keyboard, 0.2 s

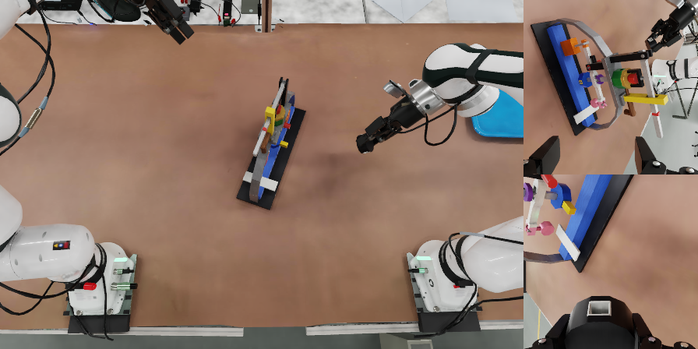R 308 836 421, -63 72 -31, 68 69 23, 57. L -193 613 608, 62 66 -42, 48 -75 -46, 70. Camera 1046, 0 93 36, 100 0 0

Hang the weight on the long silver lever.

R> a41 r16 s22 k1 e3 j7 x40
